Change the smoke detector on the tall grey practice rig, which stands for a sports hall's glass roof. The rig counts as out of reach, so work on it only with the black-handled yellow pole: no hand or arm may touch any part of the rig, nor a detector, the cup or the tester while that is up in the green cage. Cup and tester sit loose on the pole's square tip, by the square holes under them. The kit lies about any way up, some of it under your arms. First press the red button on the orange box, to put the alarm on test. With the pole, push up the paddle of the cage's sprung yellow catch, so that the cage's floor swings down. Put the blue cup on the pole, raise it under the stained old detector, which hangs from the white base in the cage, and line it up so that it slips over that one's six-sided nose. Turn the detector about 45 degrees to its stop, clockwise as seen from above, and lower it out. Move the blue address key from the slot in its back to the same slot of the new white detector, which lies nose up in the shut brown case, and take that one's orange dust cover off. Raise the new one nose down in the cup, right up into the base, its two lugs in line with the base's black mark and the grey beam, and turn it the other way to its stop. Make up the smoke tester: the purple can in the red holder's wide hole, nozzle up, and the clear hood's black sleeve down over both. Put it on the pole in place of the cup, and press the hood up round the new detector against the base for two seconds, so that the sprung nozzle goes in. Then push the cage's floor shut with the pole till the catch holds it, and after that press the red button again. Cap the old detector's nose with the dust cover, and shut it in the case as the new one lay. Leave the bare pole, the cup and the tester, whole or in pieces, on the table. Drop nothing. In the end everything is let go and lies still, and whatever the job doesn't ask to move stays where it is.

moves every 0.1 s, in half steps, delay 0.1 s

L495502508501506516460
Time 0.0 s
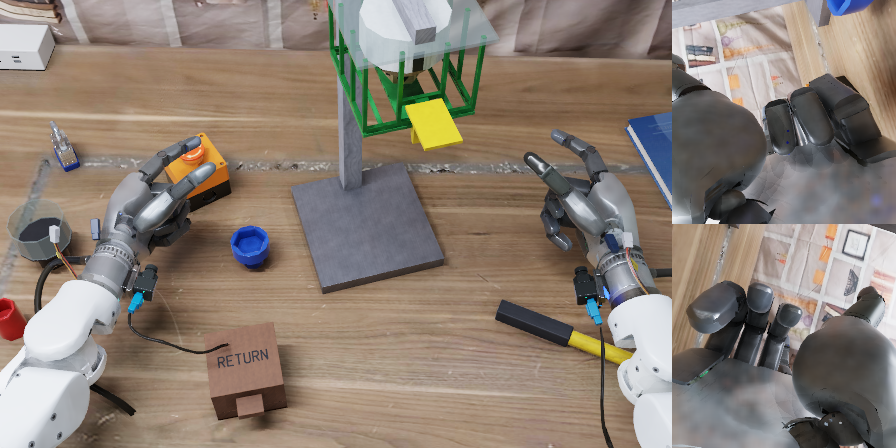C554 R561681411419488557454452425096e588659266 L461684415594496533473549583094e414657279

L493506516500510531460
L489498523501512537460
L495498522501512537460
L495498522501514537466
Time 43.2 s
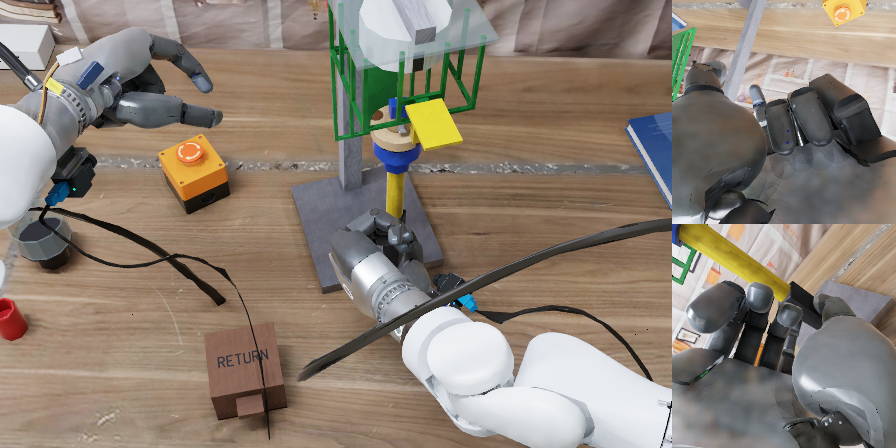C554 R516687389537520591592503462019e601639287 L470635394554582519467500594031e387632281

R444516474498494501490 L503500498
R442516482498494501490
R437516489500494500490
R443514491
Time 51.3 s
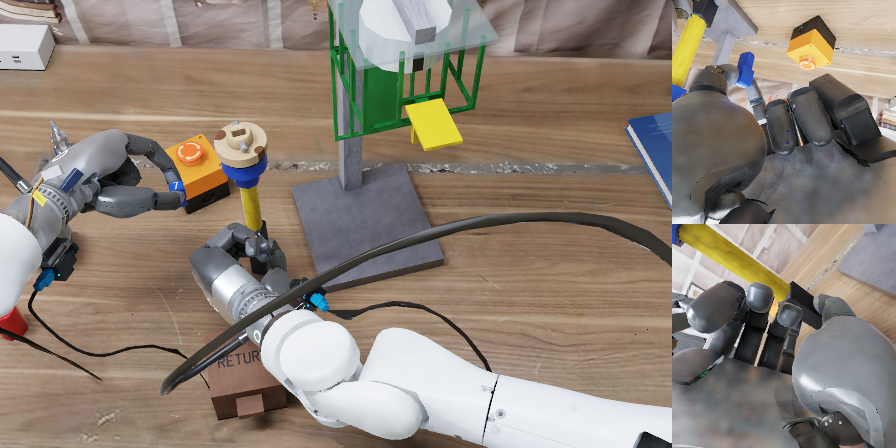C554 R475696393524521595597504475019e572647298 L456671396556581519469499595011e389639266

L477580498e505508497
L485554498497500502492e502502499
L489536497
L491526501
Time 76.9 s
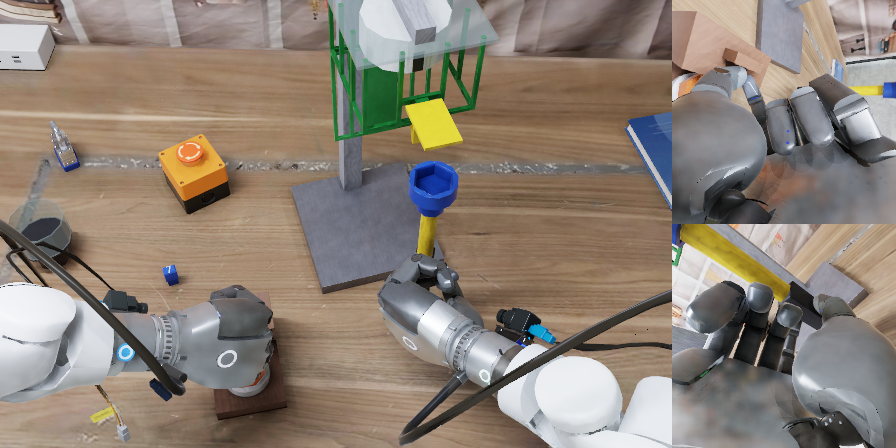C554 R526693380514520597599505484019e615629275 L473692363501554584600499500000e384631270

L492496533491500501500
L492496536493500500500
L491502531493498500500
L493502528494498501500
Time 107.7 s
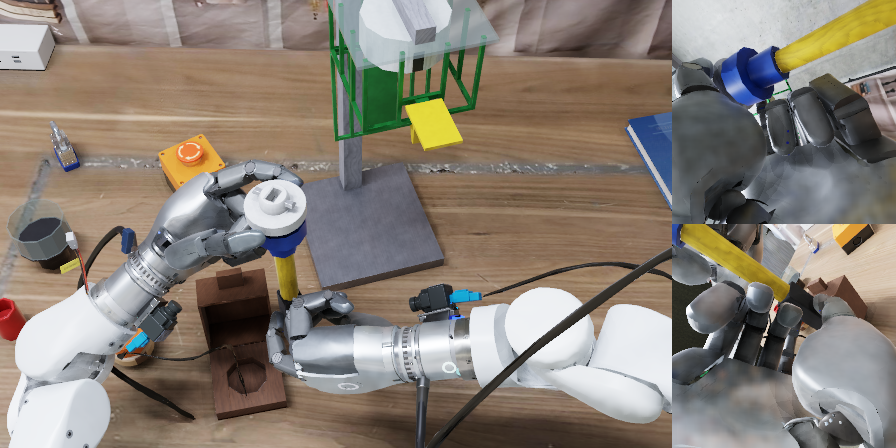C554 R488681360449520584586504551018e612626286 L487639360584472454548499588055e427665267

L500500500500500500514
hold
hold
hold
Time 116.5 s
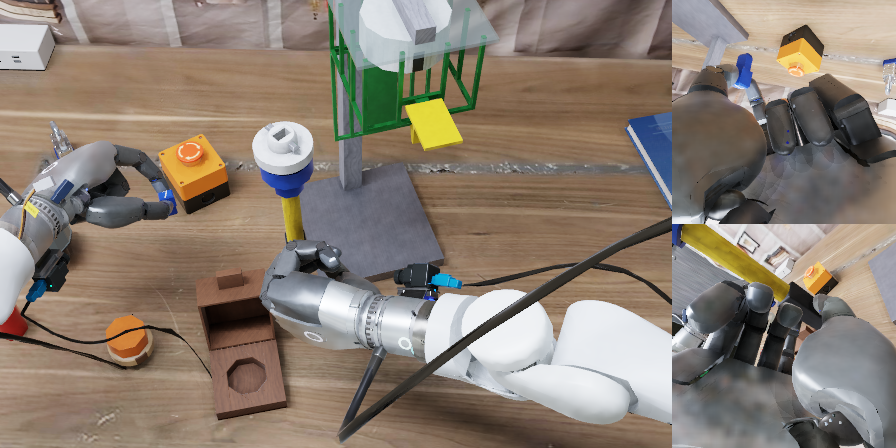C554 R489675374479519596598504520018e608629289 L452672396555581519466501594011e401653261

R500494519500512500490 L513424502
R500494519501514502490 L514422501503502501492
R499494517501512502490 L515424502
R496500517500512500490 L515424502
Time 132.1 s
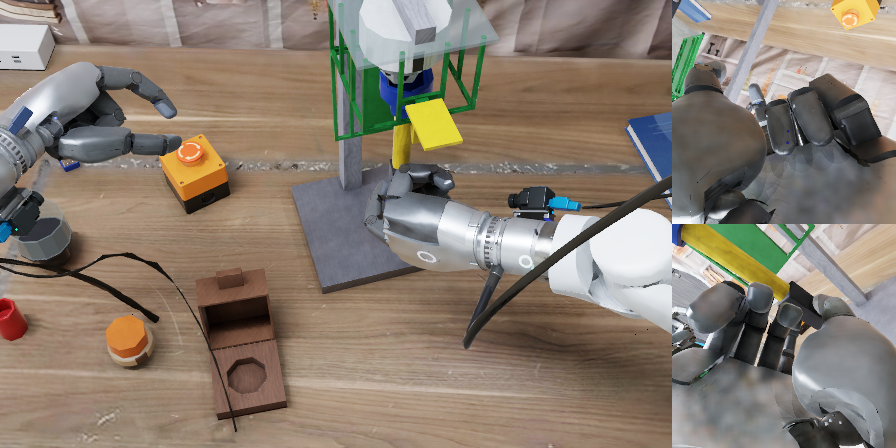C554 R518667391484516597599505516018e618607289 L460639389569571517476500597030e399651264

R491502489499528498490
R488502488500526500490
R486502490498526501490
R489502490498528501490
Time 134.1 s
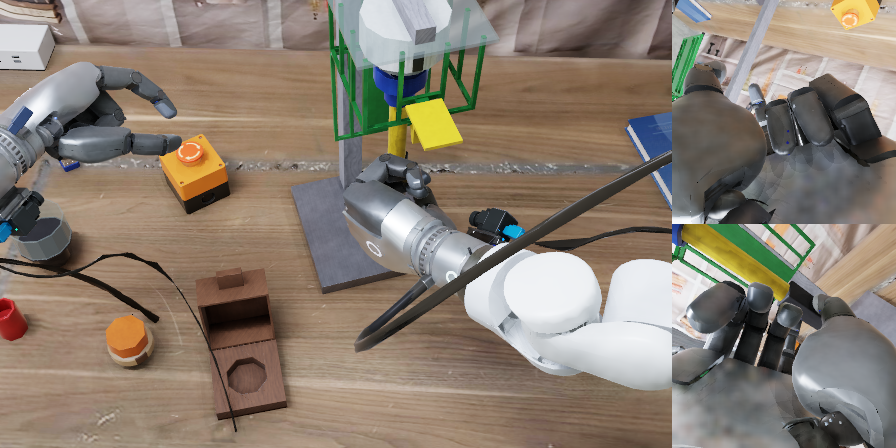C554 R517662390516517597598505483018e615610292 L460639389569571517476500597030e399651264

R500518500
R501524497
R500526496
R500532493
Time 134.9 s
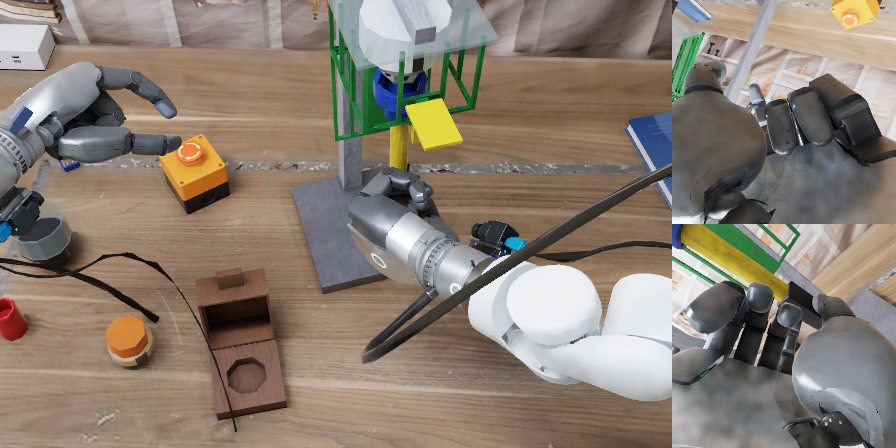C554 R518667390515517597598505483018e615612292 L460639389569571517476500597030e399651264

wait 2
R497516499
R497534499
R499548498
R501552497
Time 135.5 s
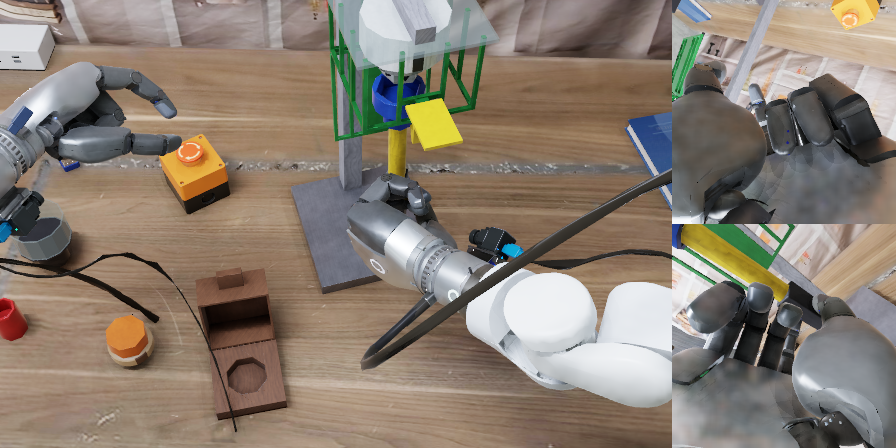C554 R517670390515516597599505484018e614613292 L460639389569571517476500597030e399651264

R501538497
R500524496
R476516477498492501490
R458516458498482501490
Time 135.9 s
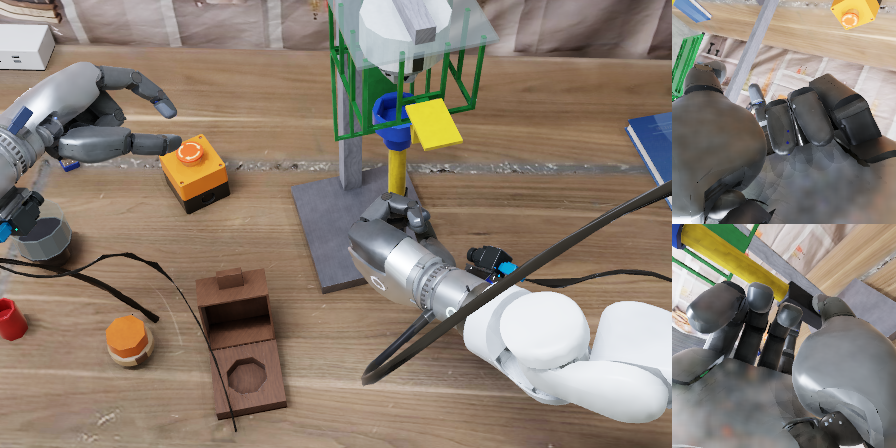C554 R517678389514517597599505485018e613617292 L460639389569571517476500597030e399651264

R462514462498484501490
R465516463500486500490 L510502489499508503538
R458516455501482502490 L519502477501516506538
R464516461498484501490 L515500482501514506517
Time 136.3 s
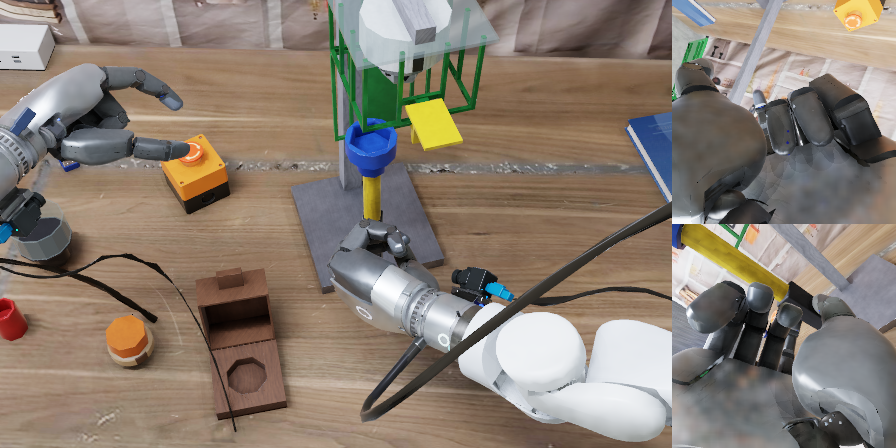C554 R509680382503517599600505496018e613618291 L461640388569571514480499598058e399651264

R476512473498490501490 L515502479500514507500
R477508479500492500490 L521502473501518509500
R475510475500490500490 L521498473502520508500
R475510475500490500490 L519498477501518506500
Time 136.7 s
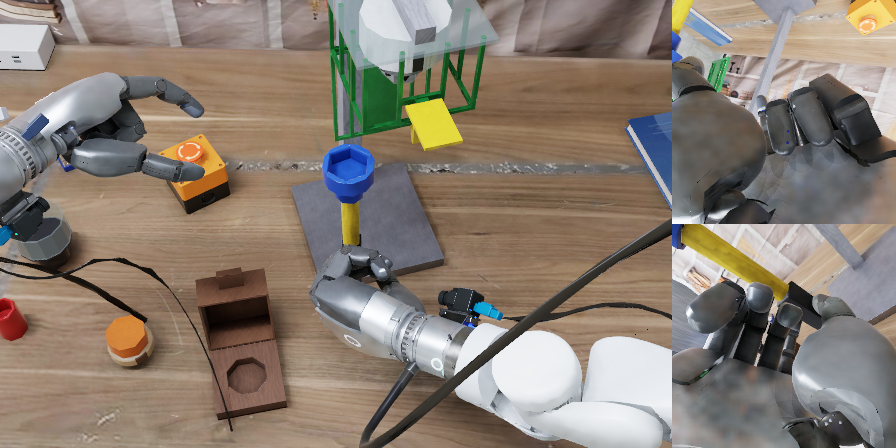C554 R504682376495517598600506504018e612619291 L465640382566575506493498600067e397649264

R478508476498490501490 L517500478501516506500
R478508476498490501490 L520500478501516506500
R478508476500492500490 L520500478500516507500
R475510475500492500490 L520500478501516509500
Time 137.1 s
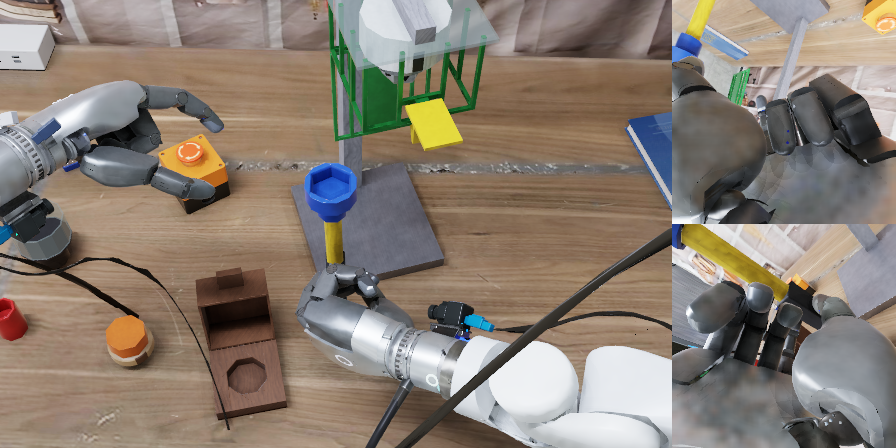C554 R500684372488518598599506511018e612620291 L469640377563578499505497600067e395647266

R474510474500490500490 L520500476502516508500
R475510475500490500490 L520500476501516506500
R479510478500490500490 L520500476500518507500
R476510477498490501490e497514495 L521500477500518507500
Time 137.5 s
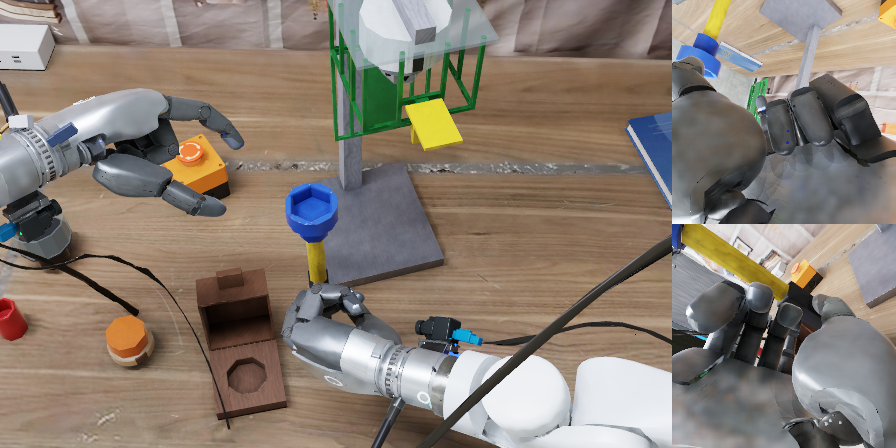C554 R495686367482517597598506517018e611621291 L473641372559581492517497599067e394645268

R476508477498490501490e497514495 L520500478501516506500
R477508479500492500490 L520500478501516506500
R488504488 L513500487500510504500
R487504487500494500490 L512500488500508504500
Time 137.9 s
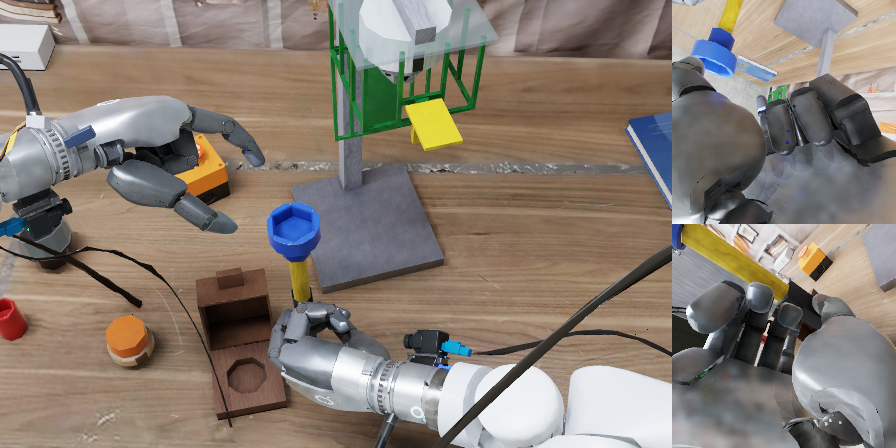C554 R491687363476518595597506523018e610623291 L477641368554583486527498596067e393643271

R486506485500494500490 L512500485500510504500
R486506485500494500490 L514500484500512504500
R489504490 L507500493502506503500
R495502496 L506500494502504503500
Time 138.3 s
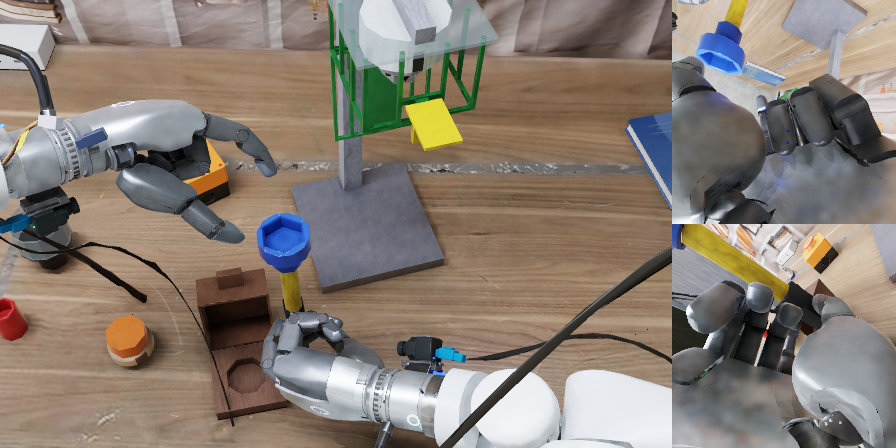C554 R488688360472518594596506527018e610624291 L479641365551585483533498594067e392642273

L508500490502506503500
L510498486500510504500
L512498485499510503500
L507498493501506502500
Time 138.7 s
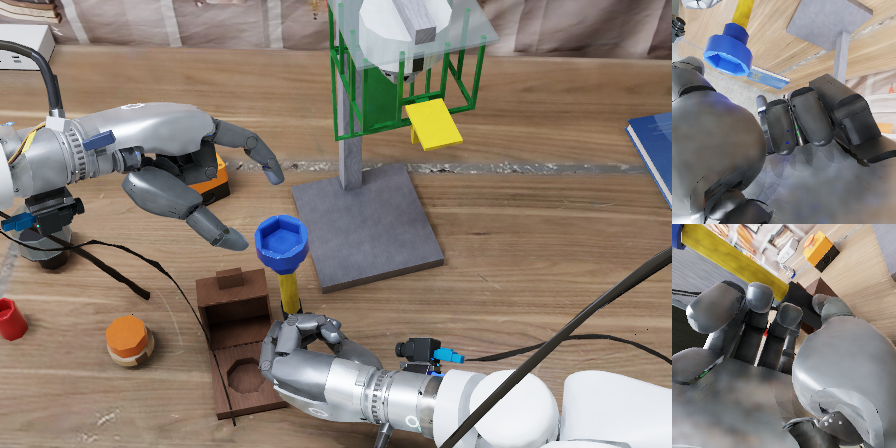C554 R488688360472518594596506527018e609624291 L481641363548586481538499593067e392641274

L503500498
hold
hold
hold
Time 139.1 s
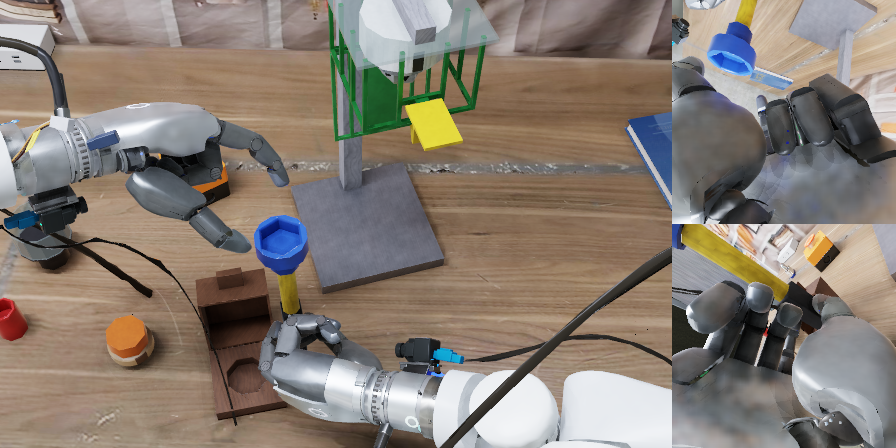C554 R488688360472518594596506527018e609624291 L481641363548586481539499592067e392641275

L505510497
L509518495501498502500
L512524493
L515522491499498498500
L510514494
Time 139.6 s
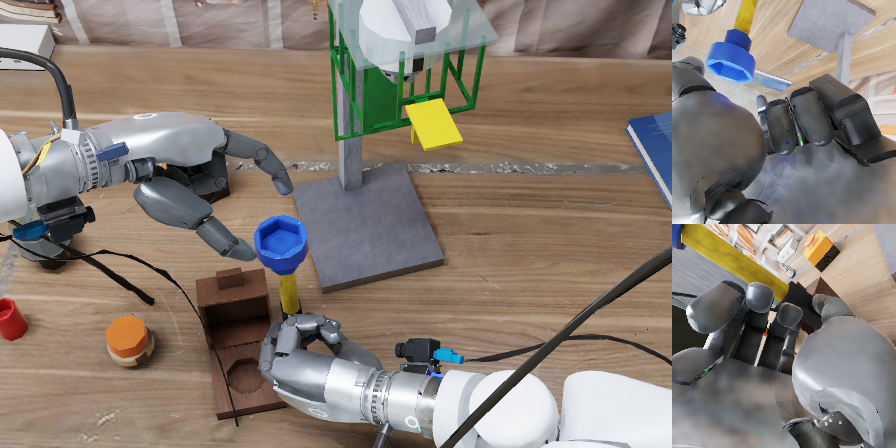C554 R488688360472518594596506527018e609624291 L483644362547586482538498592067e392642274

L510512494
L510512496
L511514495
L510514494
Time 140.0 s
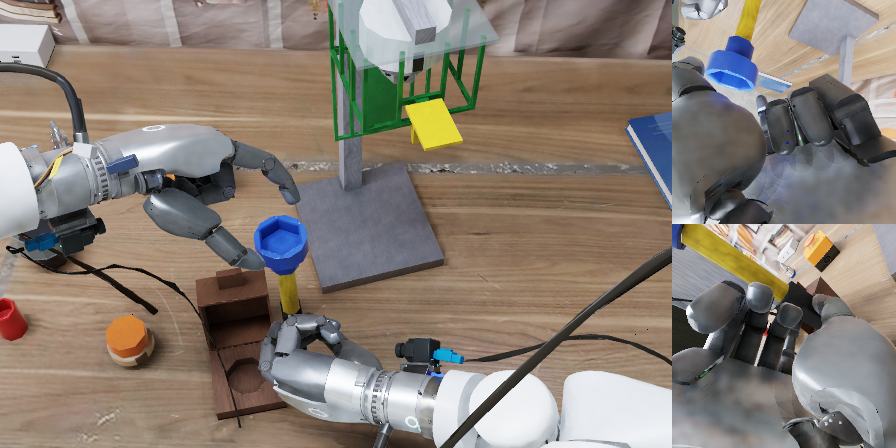C554 R488688360472518594596506527018e609624291 L484646362547586482538499593067e393643273

L510514494
L510514494
L509510495
L505504497
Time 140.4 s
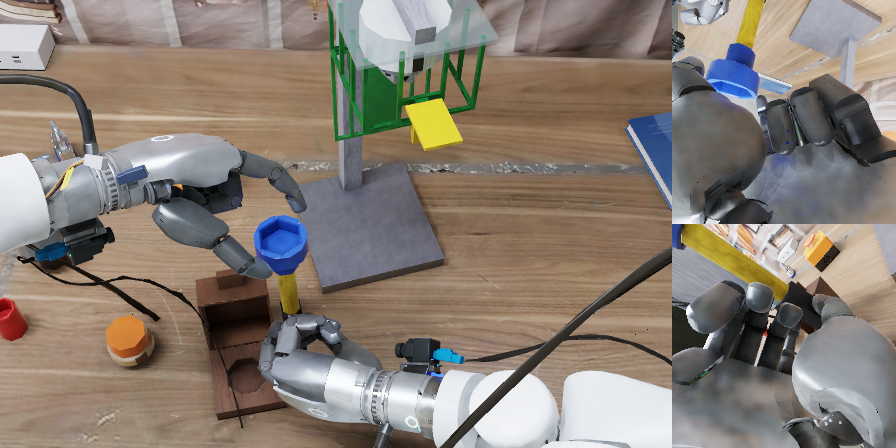C554 R488688360472518594596506527018e609624291 L485649361547586482538499593067e393644272

L503500498
hold
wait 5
L500500500500500500460
L500500500500500500460
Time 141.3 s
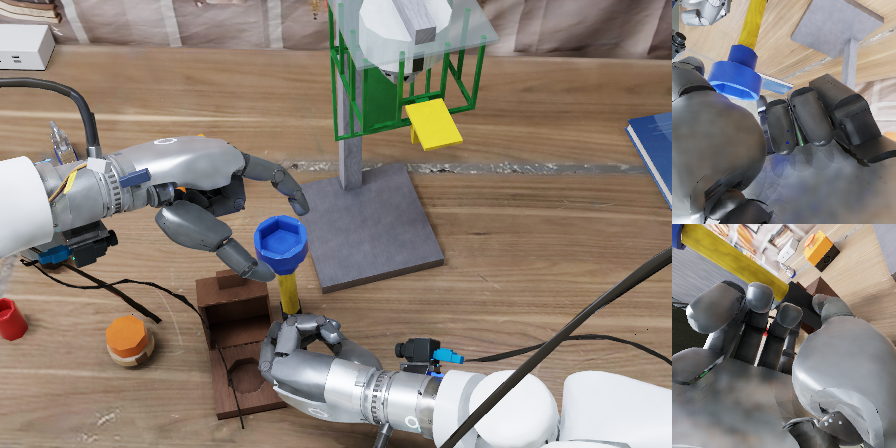C554 R488688360472518594596506527018e609624291 L486650361548586482538499592057e394644272

L500500500500500500484
L500500500500500500484
L500500500500500500484
L500476500
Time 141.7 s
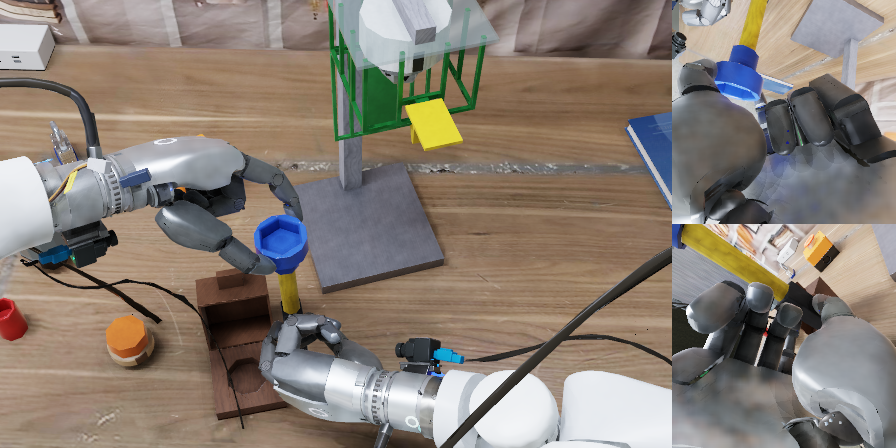C554 R488688360472518594596506527018e609624291 L486650361548586482538499592047e394644272

L500450500
L501450502
L499466503
L498478501
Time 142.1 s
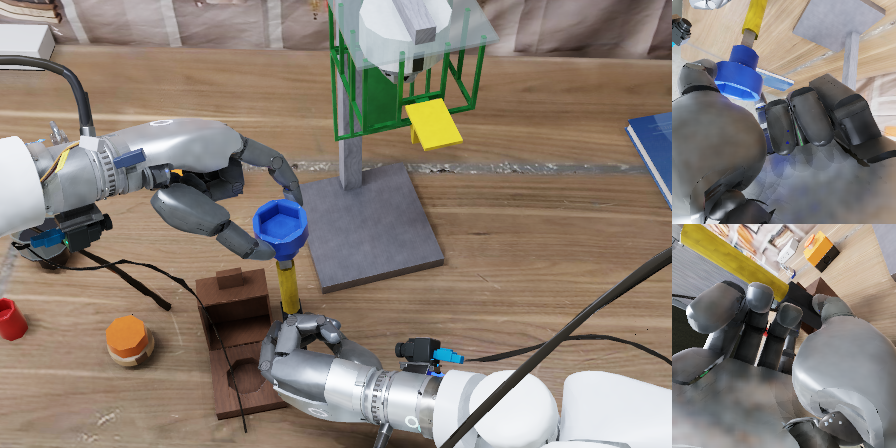C554 R488688360472518594596506527018e609624291 L486643360548586482538499592047e393643274

L498476501
L498480501
L498486501
L486496530501492502490
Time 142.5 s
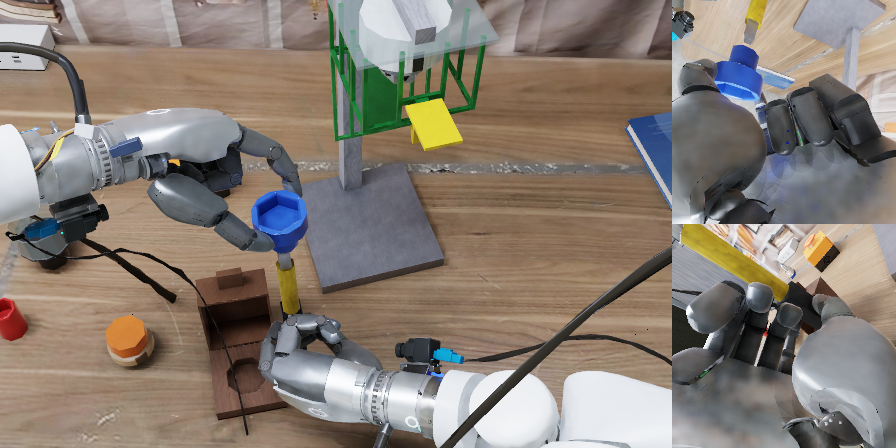C554 R488688360472518594596506527018e609624291 L486640360548586482538499593047e393642275

L474502556501484502490
L469506564500482500490
L468508562500482500490
L467510565500480500490
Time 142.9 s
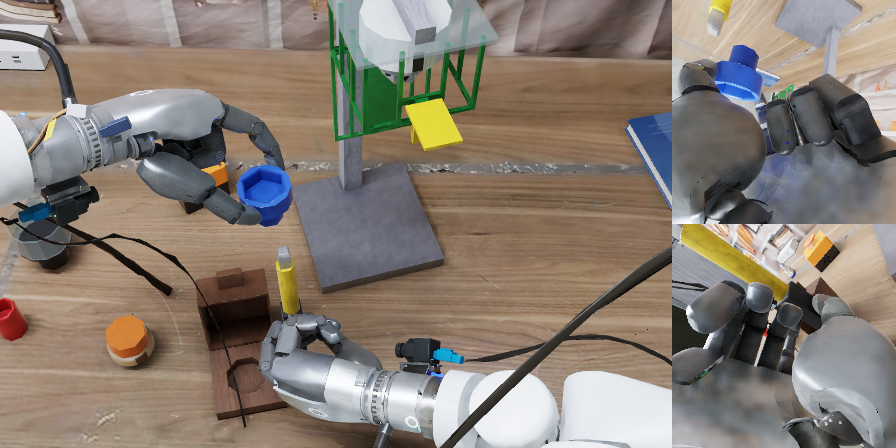C554 R488688360472518594596506527018e609624291 L483641368549586486530498595047e393642277

L470508561499482498490
L469518557499482498490
L463528558500478500490
L465532550497480499490
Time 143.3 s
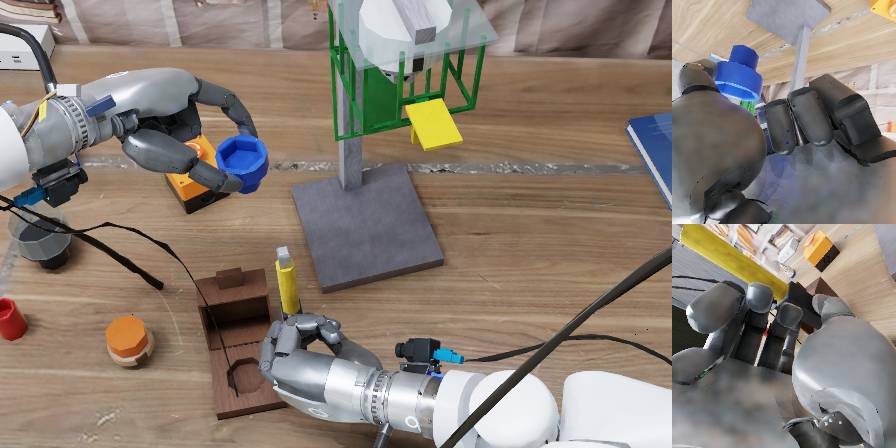C554 R488688360472518594596506527018e609624291 L475644382550586494515498599047e394642278

L465544535497480499490
L463556528497478499490
L468558520497482499490
L466560514497482499490
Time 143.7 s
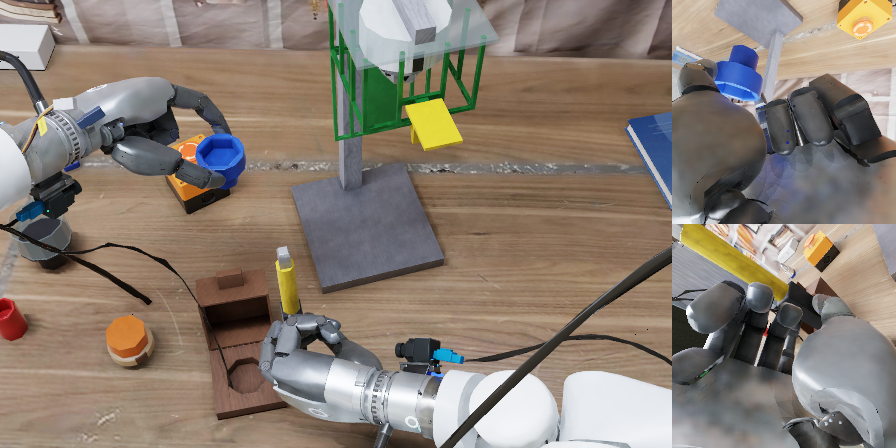C554 R488688360472518594596506527018e609624291 L469653390551586501501498600047e395644275

L468564508497482499490
L470566504497482499490e500508465
L468564506499482498490e501508467
L466570502498482501490
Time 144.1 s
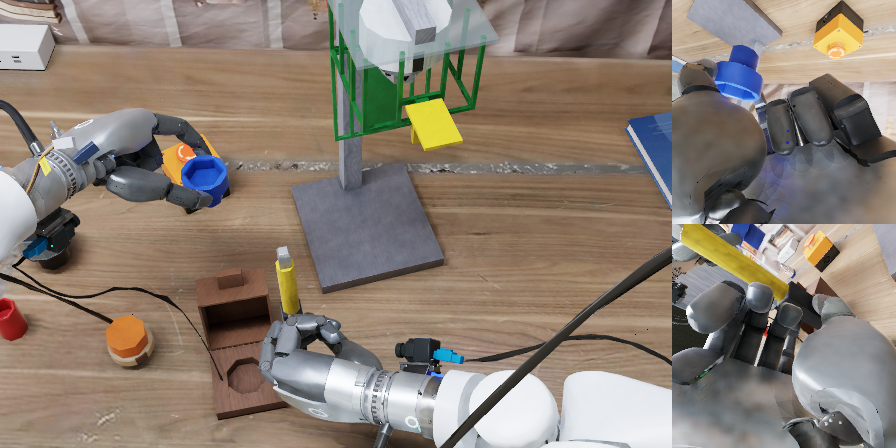C554 R488688360472518594596506527018e609624291 L462664392551586508488498599047e396647269

L469570500496484500490
L472568501497484499490
L468568506497482499490
L471568502497482499490
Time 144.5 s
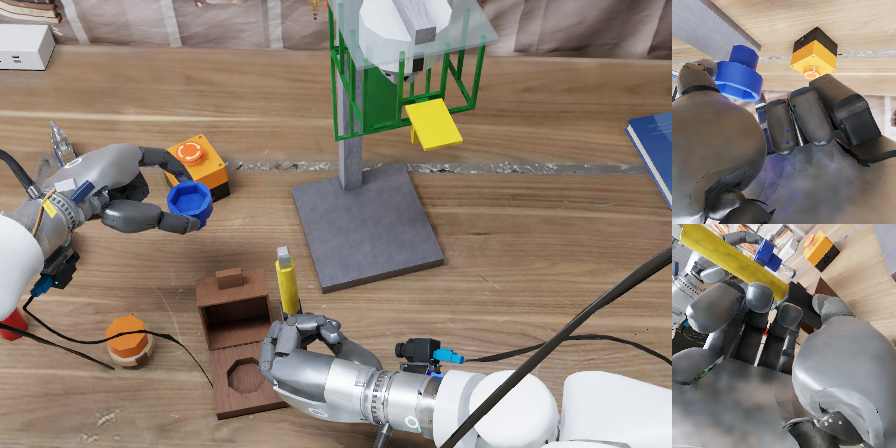C554 R488688360472518594596506527018e609624291 L456677393549586514476498597047e397650263

L478552502497488499490
L484540501497492499490
L483532503500492500490
L484534501498492501490
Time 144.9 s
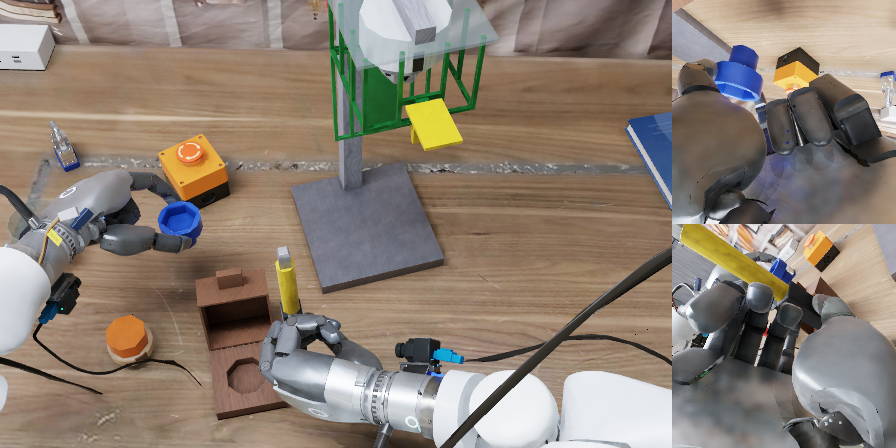C554 R488688360472518594596506527018e609624291 L452686394548586517468499595047e400652260

L486534499498492501490
L485532502500490500490
L484534501497490499490
L484536501497492499490
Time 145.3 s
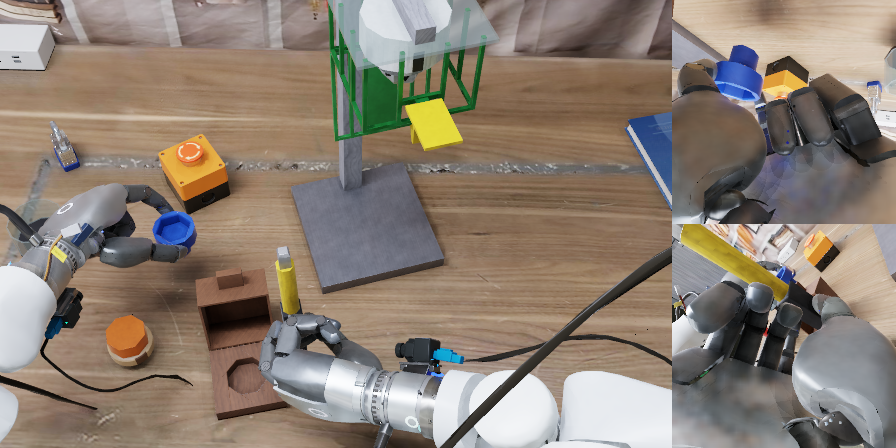C554 R488688360472518594596506527018e609624291 L450692394546586520462499593047e402654259

L483532503500492500490
L485534502498492501490
L486534499497492499490
L485534502499492498490
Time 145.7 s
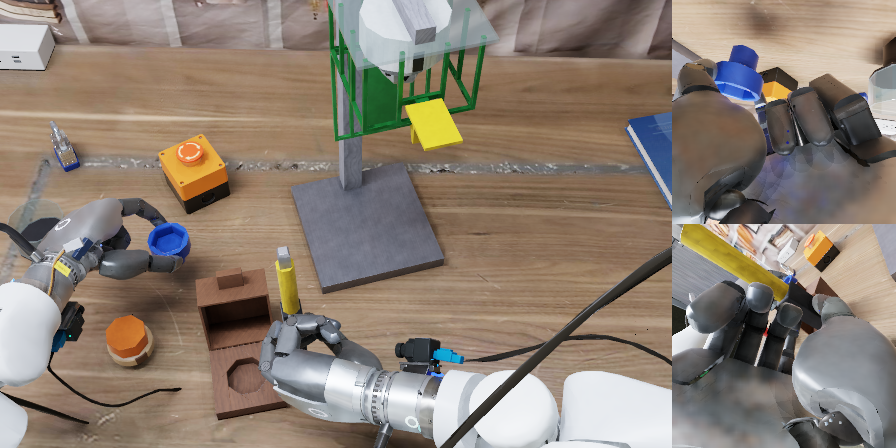C554 R488688360472518594596506527018e609624291 L447697394545586522458499591047e403655258

L488522500
L493520500498496501490
L492518502
L491522501500496500490
